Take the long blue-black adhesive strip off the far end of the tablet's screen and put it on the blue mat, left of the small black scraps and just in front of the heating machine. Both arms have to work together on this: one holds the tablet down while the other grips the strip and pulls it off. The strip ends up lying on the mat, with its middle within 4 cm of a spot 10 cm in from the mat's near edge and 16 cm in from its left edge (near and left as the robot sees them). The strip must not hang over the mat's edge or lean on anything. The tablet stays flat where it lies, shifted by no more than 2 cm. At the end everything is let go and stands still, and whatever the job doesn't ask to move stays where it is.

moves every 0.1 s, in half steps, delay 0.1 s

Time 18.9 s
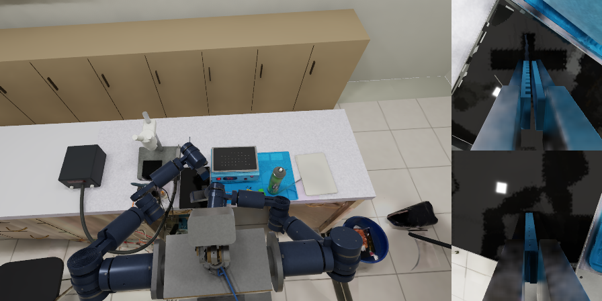C560 R460824363469594517593526524000e550760332 L460818399512599509557501418003e407746339

hold
hold
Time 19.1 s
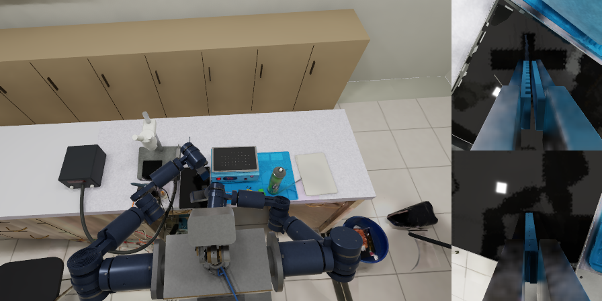C560 R460824363469594517593526524000e550760333 L460818399511599509557501418003e407747339

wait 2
R506490499 L503500488501494494500
R510480497 L508500479501486490500
R512476497498502500500 L504502474501484492500
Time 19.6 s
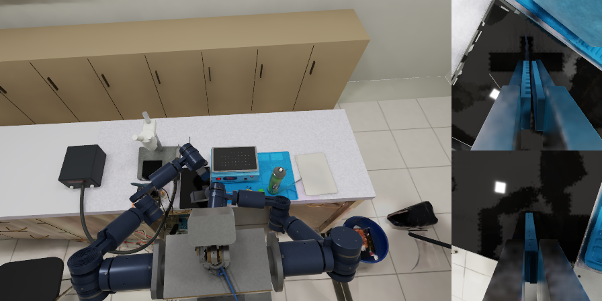C560 R462824362470594516594525524000e551760333 L461817397514599509560499420003e405749338

R512474495 L504500474501486492500
R506484497 L503502484501492494500
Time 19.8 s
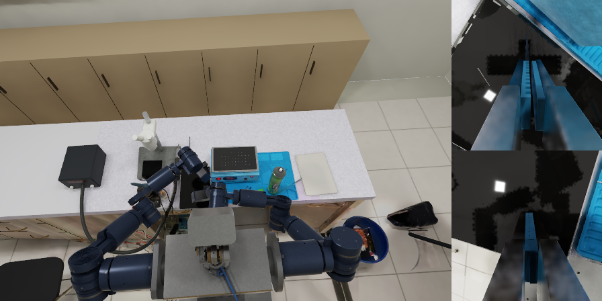C560 R463821362470594516594526523000e552760334 L462817394517598511565497424003e402754337

R512492497 L503502488498492496500
R523490494 L505500484501488494500
